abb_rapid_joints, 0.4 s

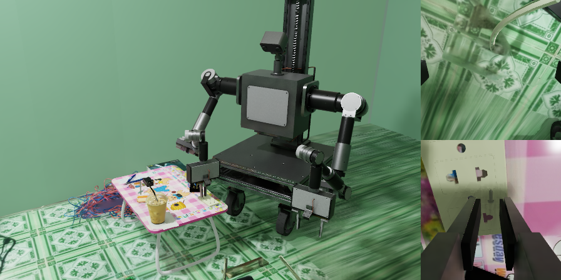R joints 138 -94 -119 -80 22 124 -29, 508 -121 33, -1 -1 -100, 91 -42 0, 12. L joints -112 -87 103 -112 -9 130 -17, 545 418 71, 4 0 -100, 0 -100 0, 82. Torso joints 0. Base. Camera 1753 858 882, -75 -57 -34, -60 80 0
T_ROB_R: MoveAbsJ [137.7,-93.5,-119.3,-80.4,22.5,123.8,-29.2], vmax, fine, tool0;
T_ROB_R: g_MoveTo 12.0;
T_ROB_L: MoveAbsJ [-112.2,-87.1,102.9,-111.6,-8.8,130.1,-17.2], vmax, fine, tool0;
T_ROB_L: g_MoveTo 81.8;
Set_torso [0.0];
Set_base [0.0,0.0,0.0];

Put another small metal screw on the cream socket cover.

T_ROB_R: MoveAbsJ [140.1,-93.7,-115.7,-80.2,20.9,126.2,-24.1], vmax, fine, tool0;
T_ROB_R: g_MoveTo 18.1;
Set_base [-0.2,0.0,0.0];
